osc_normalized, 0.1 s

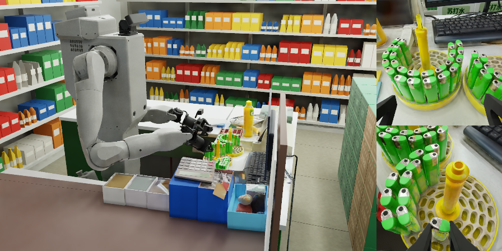R 503 76 85, 43 68 -60, 85 -53 1, 18. L 445 238 119, 93 -1 -36, -2 -100 -2, 89. Camera 1004 -1660 877, -32 88 -34, 94 34 0

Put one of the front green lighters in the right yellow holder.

[0.000, 0.000, 0.000, 0.000, 0.000, 0.000, 0.84, 0.000, 0.000, 0.000, 0.000, 0.000, 0.000, -0.98]
